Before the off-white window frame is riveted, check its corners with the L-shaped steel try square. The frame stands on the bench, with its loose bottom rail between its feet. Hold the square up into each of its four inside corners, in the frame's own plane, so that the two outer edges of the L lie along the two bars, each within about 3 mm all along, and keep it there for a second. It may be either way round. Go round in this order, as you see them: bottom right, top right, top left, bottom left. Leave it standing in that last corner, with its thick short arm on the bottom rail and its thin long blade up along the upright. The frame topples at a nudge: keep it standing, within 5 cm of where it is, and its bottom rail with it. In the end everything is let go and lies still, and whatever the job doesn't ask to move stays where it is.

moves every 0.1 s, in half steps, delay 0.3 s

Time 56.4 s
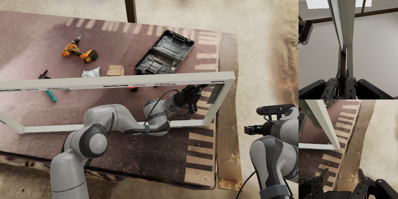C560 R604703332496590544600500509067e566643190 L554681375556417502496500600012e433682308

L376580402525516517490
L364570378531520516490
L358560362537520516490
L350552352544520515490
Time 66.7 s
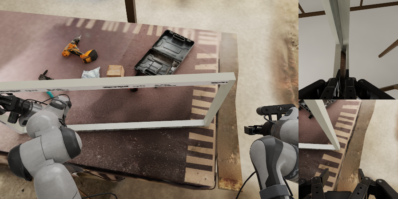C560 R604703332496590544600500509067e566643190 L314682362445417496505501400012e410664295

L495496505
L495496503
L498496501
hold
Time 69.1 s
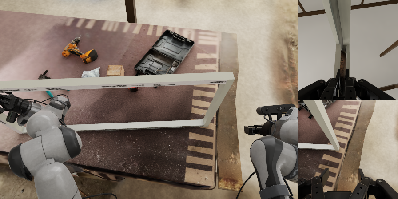C560 R604703332496590544600500509067e566643190 L313682363446416498505500400012e409665295

L562636514517546467490
L547652504523554458490
L533662498529558452490
L520666485537556443490
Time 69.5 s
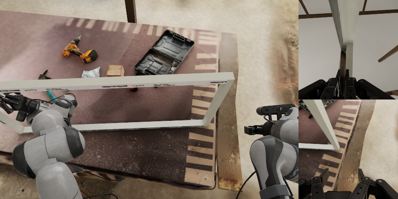C560 R604703332496590544600500509067e566643190 L320689366439420498497505400012e412665296

L515664475543554437490
L510656459548546434490
L509646449553540431490
L509634434557530430490
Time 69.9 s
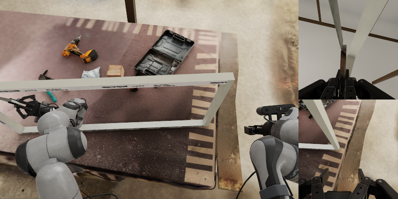C560 R604703332496590544600500509067e566643190 L324706368427432503477520405012e413665297

L509628424562524429490
L512618414565516432490
L516614407567508433490
L522608400570500435490
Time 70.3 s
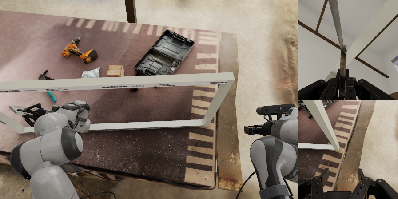C560 R604703332496590544600500509067e566643190 L323728363410456504470552420012e411663295

L526602397574494438490
L532594399577486443490
L536590400578480446490
L540584407579474450490
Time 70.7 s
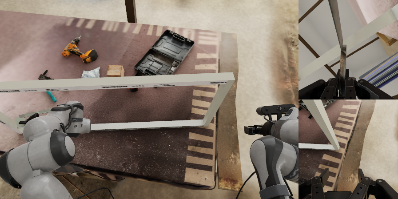C560 R604703332496590544600500509067e566643190 L321745351401489496493585448012e408655287

L543582414580468453490
L546576427583462457490
L546572440585458460490
L545568460586454462490
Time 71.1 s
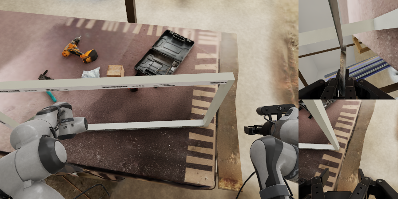C560 R604703332496590544600500509067e566643190 L321757339403518485520597486012e405649280

L546564475586450464490
L543560501585446468490
L537556524584444470490
L531554556584442472490
